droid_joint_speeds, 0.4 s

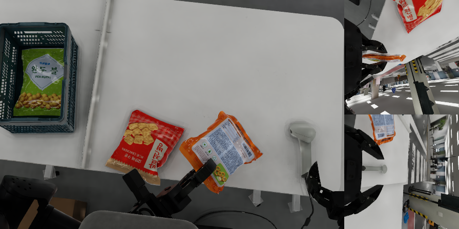R joints 65 -57 -20 -118 -57 -6 -10, 347 -438 189, 85 3 -53, 4 -100 0, 94. L joints 140 155 60 -112 111 -68 18, 310 -117 165, 69 -60 -41, 14 -44 89, 33. Camera 154 -35 1293, 25 2 -97, 8 -100 0

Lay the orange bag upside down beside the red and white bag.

[0.00, 0.00, 0.00, 0.00, 0.00, 0.00, 0.00, 0.00, 0.37, 0.14, 0.48, 0.41, 0.68, 0.42, -0.57, 1.00]
